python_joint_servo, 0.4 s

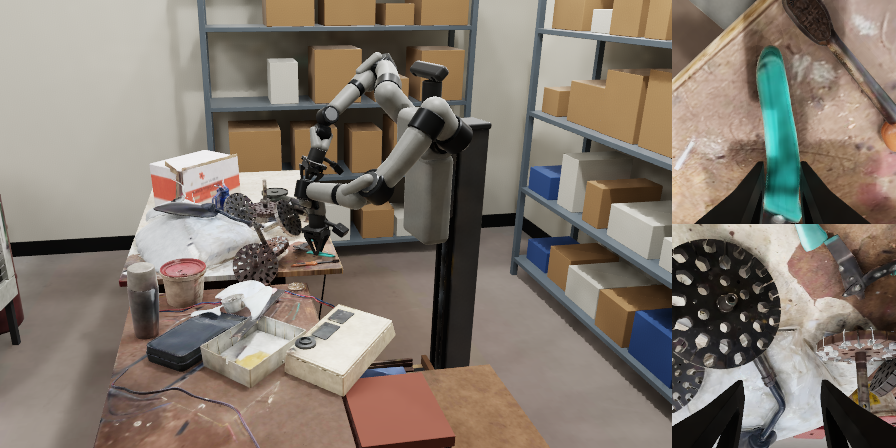R joints -49 111 -63 -142 -76 -33 -24, 297 -298 202, 37 1 -93, 0 100 1, 43. L joints -39 -3 -67 -75 -73 -71 -67, 312 -132 21, 0 0 -100, 75 66 0, 19. Camera 924 1694 820, -33 -88 -34, -94 35 0
right.servo_j([-0.862, 1.945, -1.103, -2.483, -1.321, -0.573, -0.422])
right.gripper.move(0.043)
left.servo_j([-0.672, -0.055, -1.164, -1.305, -1.281, -1.247, -1.178])
left.gripper.move(0.019)

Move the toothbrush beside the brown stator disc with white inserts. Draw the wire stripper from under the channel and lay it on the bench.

right.servo_j([-0.926, 1.906, -1.152, -2.452, -1.323, -0.598, -0.438])
right.gripper.move(0.044)
left.servo_j([-0.663, -0.058, -1.166, -1.298, -1.303, -1.240, -1.169])
left.gripper.move(0.044)
